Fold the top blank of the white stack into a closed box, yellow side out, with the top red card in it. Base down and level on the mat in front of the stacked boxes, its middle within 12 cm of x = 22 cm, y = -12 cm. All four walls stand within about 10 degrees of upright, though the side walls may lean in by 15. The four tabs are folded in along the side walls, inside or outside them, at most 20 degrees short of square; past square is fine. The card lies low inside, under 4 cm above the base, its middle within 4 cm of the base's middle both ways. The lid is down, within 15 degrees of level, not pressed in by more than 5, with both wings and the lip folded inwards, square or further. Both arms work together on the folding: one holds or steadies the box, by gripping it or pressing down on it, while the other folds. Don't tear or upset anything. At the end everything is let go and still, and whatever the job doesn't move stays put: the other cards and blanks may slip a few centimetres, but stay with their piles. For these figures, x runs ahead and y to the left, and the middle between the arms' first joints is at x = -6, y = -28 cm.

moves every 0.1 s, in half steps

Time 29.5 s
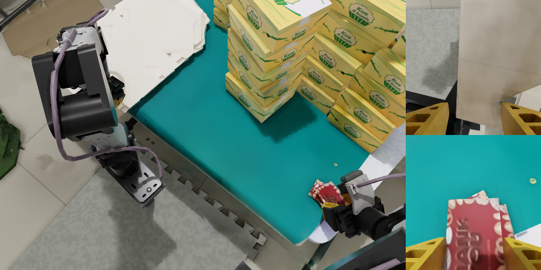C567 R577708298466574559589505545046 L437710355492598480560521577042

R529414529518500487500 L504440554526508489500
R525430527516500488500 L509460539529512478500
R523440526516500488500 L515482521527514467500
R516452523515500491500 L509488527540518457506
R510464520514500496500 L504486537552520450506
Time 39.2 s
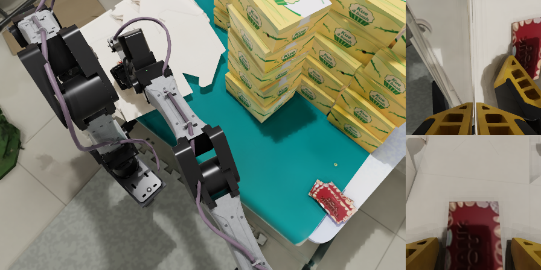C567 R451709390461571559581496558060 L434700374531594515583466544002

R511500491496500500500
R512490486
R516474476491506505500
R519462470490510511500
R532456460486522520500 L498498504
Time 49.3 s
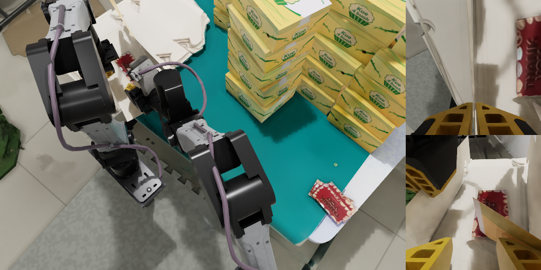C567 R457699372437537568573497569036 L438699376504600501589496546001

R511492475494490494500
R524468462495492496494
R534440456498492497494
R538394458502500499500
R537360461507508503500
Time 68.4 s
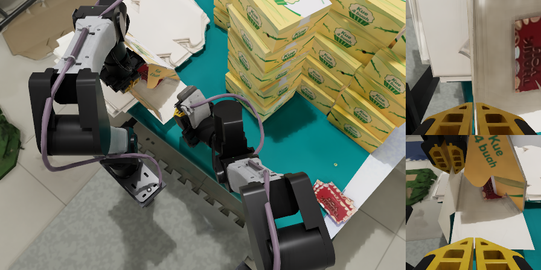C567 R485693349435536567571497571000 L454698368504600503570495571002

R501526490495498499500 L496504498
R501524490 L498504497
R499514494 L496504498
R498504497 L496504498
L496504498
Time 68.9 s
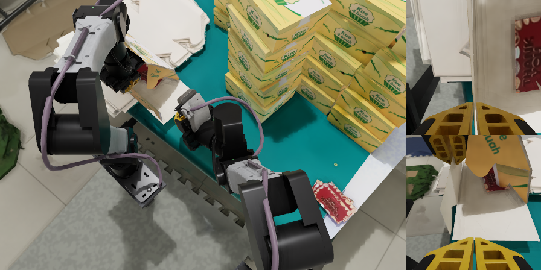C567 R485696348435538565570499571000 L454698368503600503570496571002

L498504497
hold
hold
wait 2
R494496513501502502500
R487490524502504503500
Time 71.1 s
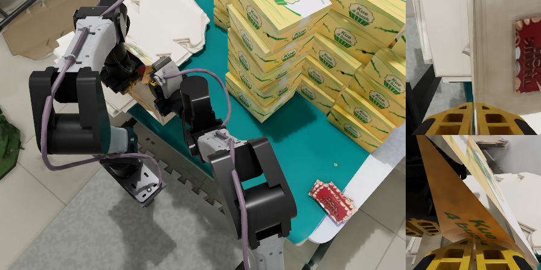C567 R469689370437524574576497565000 L453699367503600502570497571002

R518452550507524508500
R518454550507522508500
R518458550506522506500
R514464538502518503500
R514470527501516502500
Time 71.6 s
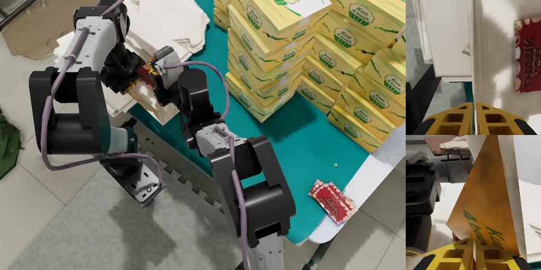C567 R471686375443522579581496559000 L453699367503600502570497572001

R511472522502512503500
R510468520505510504500
R507468519505508504500
R506468517505508504500
R504468519505508504500
R504468519505508504500
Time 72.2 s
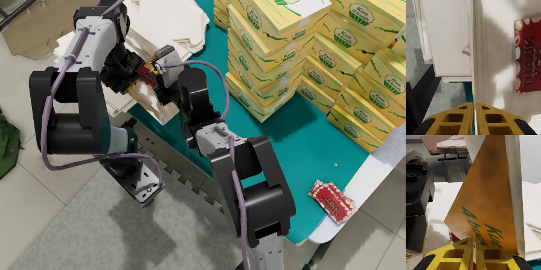C567 R472685376445522580582496557000 L453699367503600502570497572002

R505472516504506502500
R503480510
R502488503
R501490502
R500490500
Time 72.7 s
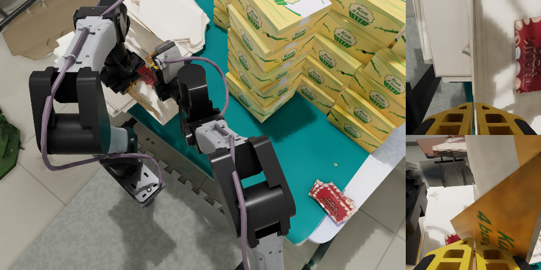C567 R472684377446521582583496555000 L453699367503600502570497571002

R500490500
R499492498
R499492498
R499492498
R500492500
R500492500
R500492500
R499494498
R499492498
R499492498
R499494498
R500496500
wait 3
R506504487500496500500
R514506473499494498500
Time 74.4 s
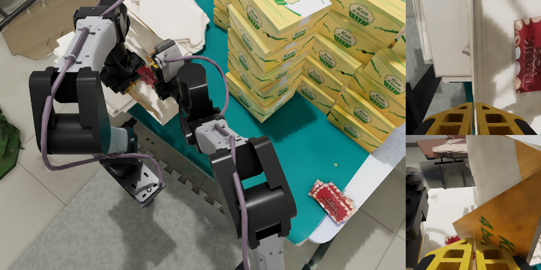C567 R472682377446520582583496556000 L453699367503600502570497571002

R528512453496490498500
R542524438493488497500
R550540421492484495500
R552550408491480493500
R542566395490476492500
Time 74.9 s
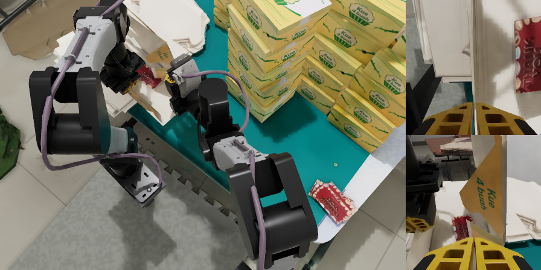C567 R482682365442522578580497560000 L453699367503600502570497571002

R531576388489474490500
R519580395489478490500
R515576405490482492500
R494584417487488494500
R477596423481492495500
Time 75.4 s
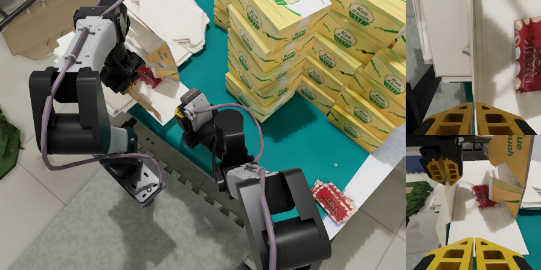C567 R485692348435526572574497568000 L453699367503600502570497571002

R458590430483494494500
R444586431484494493500
R445562467491498496500
R451536504497500499500
R464526533498498501500
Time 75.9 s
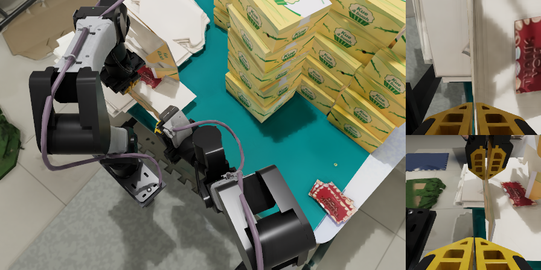C567 R473695342431525567569496572000 L453699367503600502570497571002

R471518553500494500500
R492526561497492499500
R510538564495490499500
R519544570495492499500
R517544574495492496500
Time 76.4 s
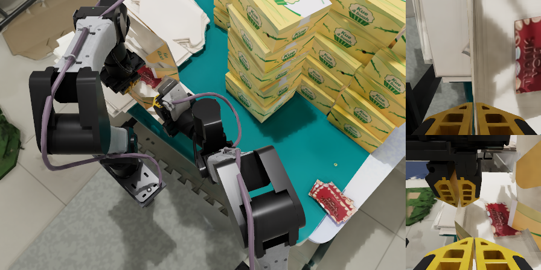C567 R472692358429520568568495573000 L453699367503600502570497571002

R489544563493492497500
R467544555492492498500
R467548534491494496500
R475554520491494496500
R498560489489496493500
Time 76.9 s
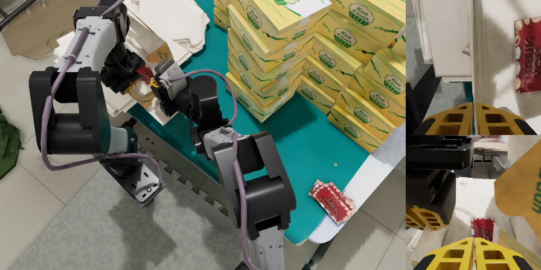C567 R469691369428519567567494574000 L453699367503600502570497571002

R519566470485500490500
R538570451483500487500
R551572434480500486500
R570574425478502483500
R584576419475506482500
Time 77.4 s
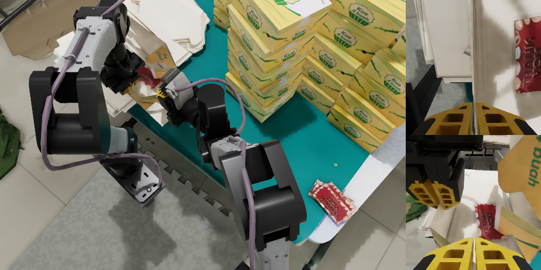C567 R474692363428523566567494574000 L453699367502600502570497571001

R583582424476508484500
R576588433477506486500
R557612447476504487500
R541620456477502488500
R521604488487498494500
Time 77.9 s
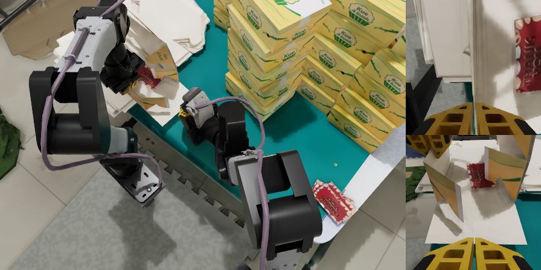C567 R488703354435535567571496571000 L453699367502600502570497571002

R512602509493498497500
R505588509493498497500
R500564507
R494544506497500499500
R487538506
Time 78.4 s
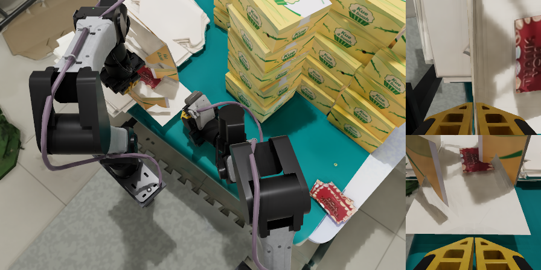C567 R488711357435535568571496570000 L453699367502600502570497571002

R476538514493500500500
R467534522492500498500
R464508522495500499500
R469484519497502499500
R476462514
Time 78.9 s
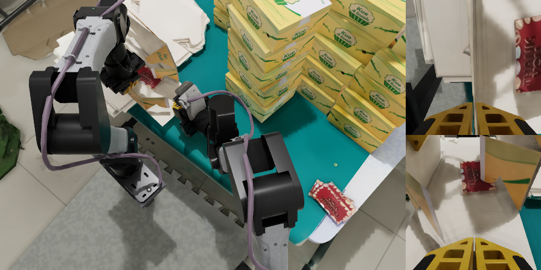C567 R482708362434534567570495571000 L453699367502600502570497571002

R477436516499504503500
R471422522
R469428526
R463478524496500500500
R457516521489498497500
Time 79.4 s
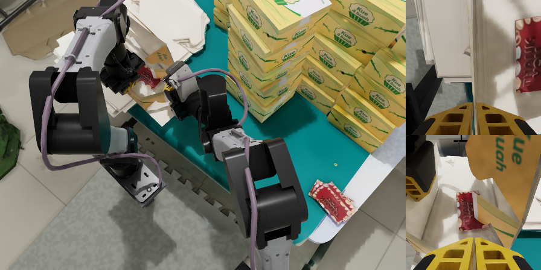C567 R478694368436533569572494569000 L453699367502600502570498571002

R464530510487498498500
R477546500486498497500
R491560493484500496500
R497560495486500497500
R496554498489500497500
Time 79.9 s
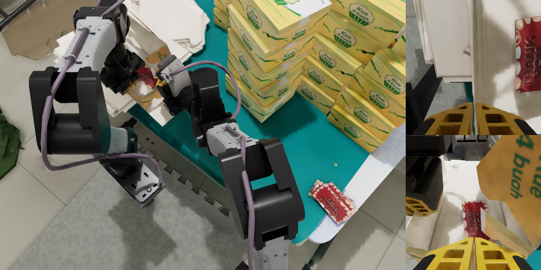C567 R474692369434534568570495571000 L453699367502600501570497571002

R496554498489500497500
R497550495489500497500
R501550490489500497500
R503548489488500496500
R505546490488500496500 L504498502
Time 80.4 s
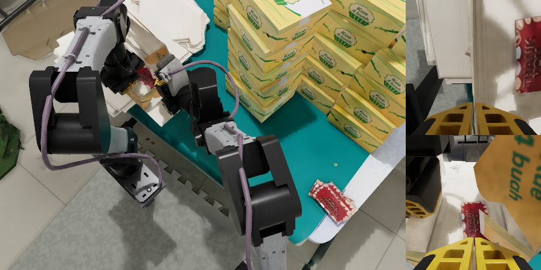C567 R473693370434533567570495571000 L453699367501600501570498571001

R505542490490500495500 L504498502
R505538490491500496500 L504496502
R505538490491500496500 L504496502
R505538490491500496500 L505496504
R505538490491500496500 L505496504
R505538490491500496500 L505496504
R505540490490500495500 L505496504
R505540490490500495500 L505496504
R505538490491500496500 L504496502
R505538490491500496500 L504496502
R505538490491500496500 L505496504
R503510498496500498500 L505496504
R502480503502500499500 L504498502
R501460502 L504498502
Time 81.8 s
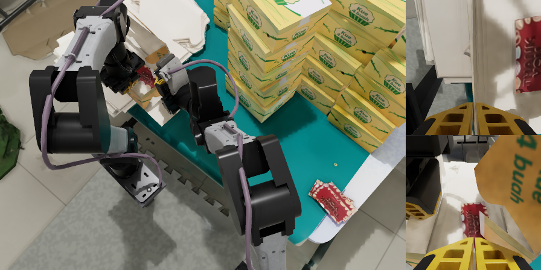C567 R473693371434533568570495571000 L453699367502600501570498571001

R502444496
R517462471498498497500
R533480450495496496500
R549490433496496498500 L493500500
R557494424499494498500 L493502500
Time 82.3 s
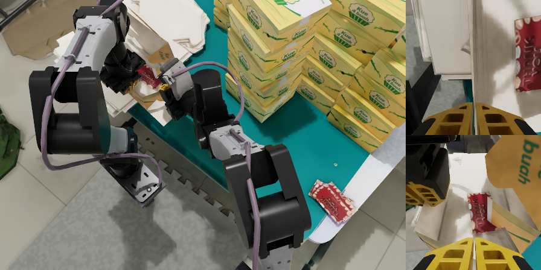C567 R476692364434539565570499571000 L454699367504600501570496571001

R563510427 L493502500
R567524434 L495502499
R571562443495502496500 L493502500
R564578452495504496500 L491506496
R537556476 L490510492496500505500
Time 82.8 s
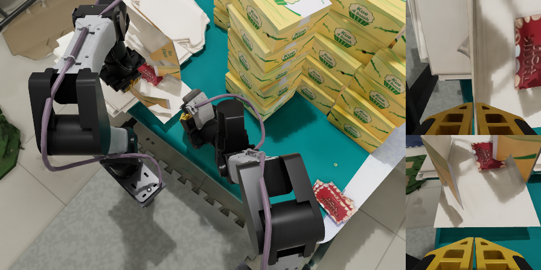C567 R489707351437545563572503570000 L454698368505600503570494571002

R520556483507496500500 L493510492
R507528512515494502500 L495510491
R496502535524494504500 L495510491
R494482532524494504500 L495510491
R495476522519496505500 L495510491
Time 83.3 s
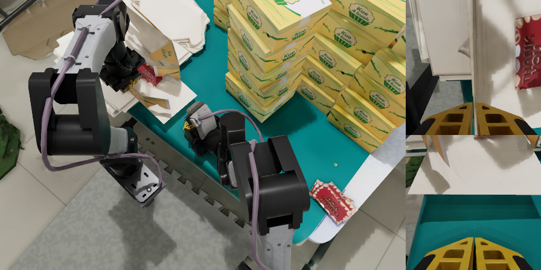C567 R489718352436541565571500570000 L454698368504600503570495571002

R499476510513498502500 L496508493
R500476507510498501500 L499506494
R500476507508498502500 L500504496
R501476506508498502500 L501504497
R501476506508498502500
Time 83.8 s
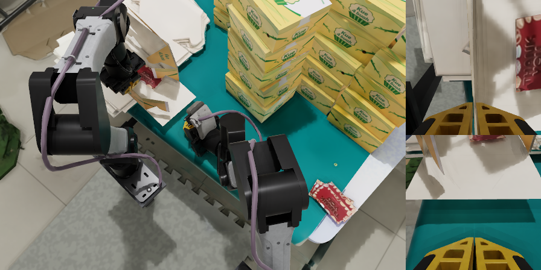C567 R489718352436540565571500570000 L453699367503600502570497571002

R500476507508498502500
R500476507508498502500
R500476507508498502500
R500478504507498500500
R500480504505498501500
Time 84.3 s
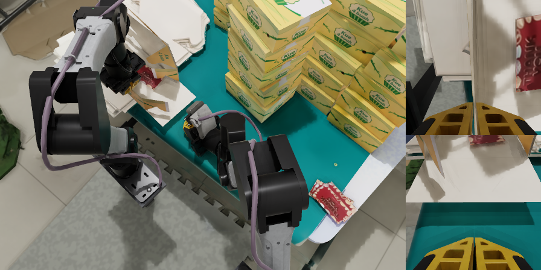C567 R489718352435539565571499571000 L453699367503600501570497571002

R500482504
R500482504
R500484504
R500484504
R500484504
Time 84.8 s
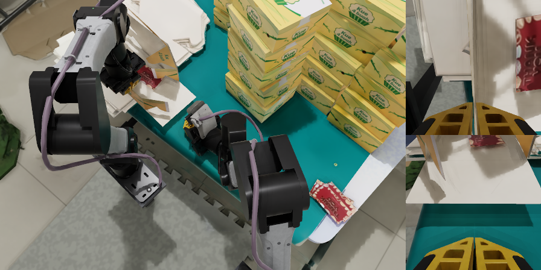C567 R489717352435539565570499571000 L453699367503600501570497571002

R499488503
R499494503
hold
hold
hold
R497494490498502501500 L499504491501500497500
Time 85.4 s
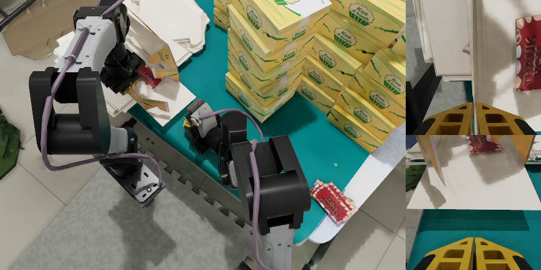C567 R489715353434538566570498571000 L453699367503600501570497571002

R493490481497504502500 L498508485503500493500
R486474469499504505500 L501504486503502493500
R480466463499506505500 L501502490501502495500
R469454456500504507500 L502498499
R463446454502504508500 L500494504499502498500
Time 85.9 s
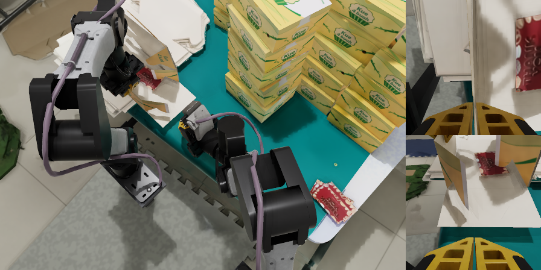C567 R486706348433532567570496572000 L453699366505600503570494571002

R461438482508506509500 L500494504
R457434507511506510500 L500494504
R453474523502504508500 L500494504
R445504533498500504500 L500494504
R458518551497496502500 L500494504
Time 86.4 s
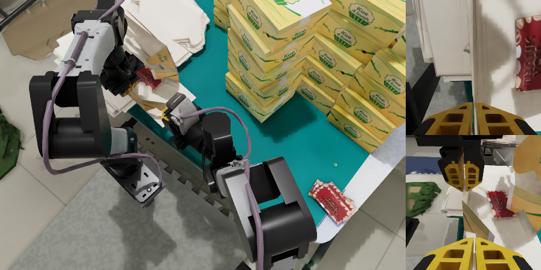C567 R476693350430522568568493573000 L453700366505600502570495571002

R476536561493494500500 L501494506
R487538571493494500500 L501494506
R490528576496494500500 L500494504
R475528567494496501500 L500494504
R458532554491498501500 L500496504
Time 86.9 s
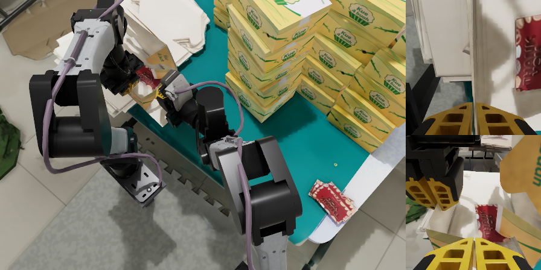C567 R473693364428521566566493574000 L453699367505600503570495571002

R456538536488498500500 L499496503
R462540523488498500500
R479542508489500497500
R495546499488504496500
R511546487488504496500
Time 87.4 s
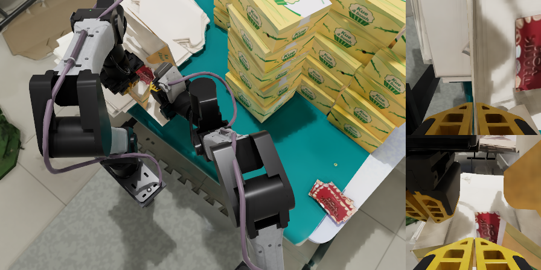C567 R469694368427521565565493576000 L453699367505600503570494571002

R521546476487504494500
R537548457485504490500
R551534448487506489500
R569514440488508488500
R577510430490508487500
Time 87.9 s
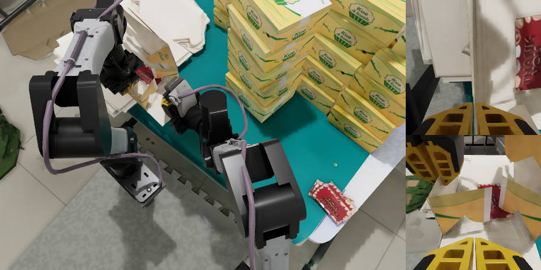C567 R478698359430530565567496574000 L453699367505600503570494571002

R570522434488508488500
R559536443487506489500
R542576458483504491500
R533606469480502494500
R519600500488500496500
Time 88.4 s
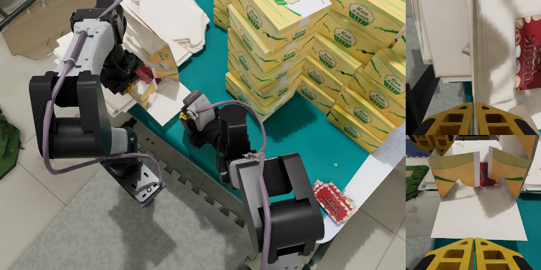C567 R488703352435535567570495571000 L453699367505600503570494571002

R509600523491500496500
R503576517495500499500
R499548510
R500534500
R499534498493500500500
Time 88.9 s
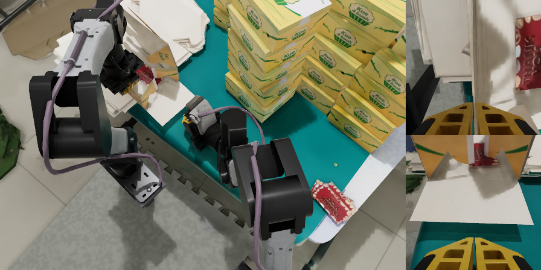C567 R489711354435535567570495571000 L453699367505600503570494571002

R499534498493500500500
R501534497493500500500
R501534497493500500500
R500532496492500498500
R499526498493500500500
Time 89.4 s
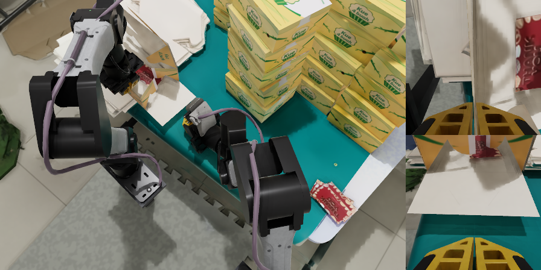C567 R489714353435537566570496571000 L453699367505600503570494571002

R500512500
R500508500
hold
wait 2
R489502513498502501500
R482504527498504501500
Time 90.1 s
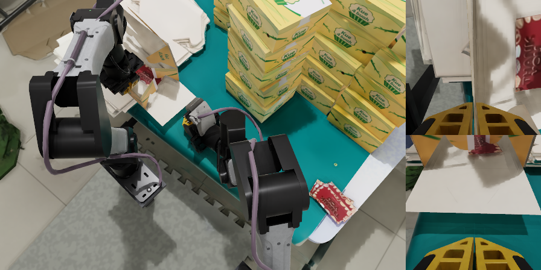C567 R489715355435537566570497571000 L453699367505600503570494571002

R470502535
R462500534501504502500
R466500521
R477502509497502499500
R488504503
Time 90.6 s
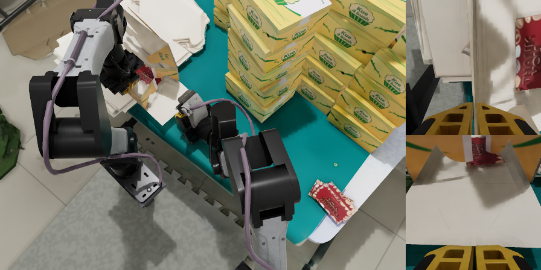C567 R484716360434537566570497571000 L453699367505600503570494571002

R492500502
R492498502
R494500501
R494500501
R493500500
R496500500
